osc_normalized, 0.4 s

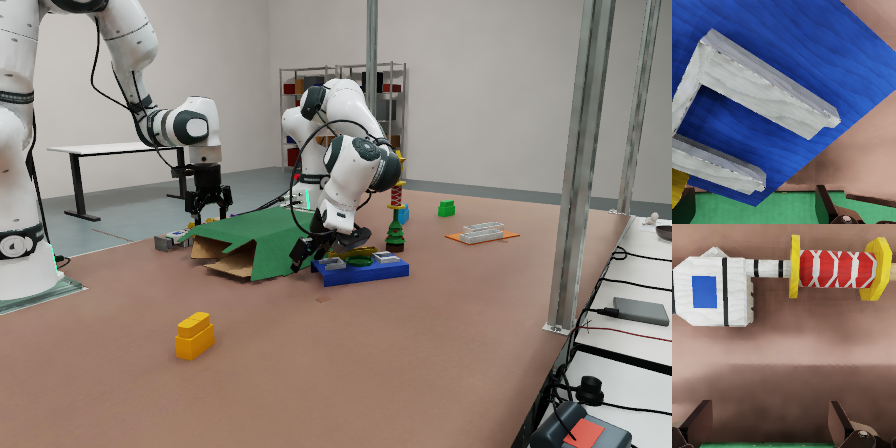R 47 -35 69, 3 -1 -100, 1 100 -1, 89. L 400 -37 12, -50 1 -86, 0 -100 -1, 89. Camera 1120 -907 397, -57 79 -24, 81 58 0

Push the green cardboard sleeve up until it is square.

[0.161, 0.006, 0.098, 0.000, 0.001, -0.002, -0.98, -0.008, 0.000, -0.004, 0.000, 0.000, 0.000, -1.00]
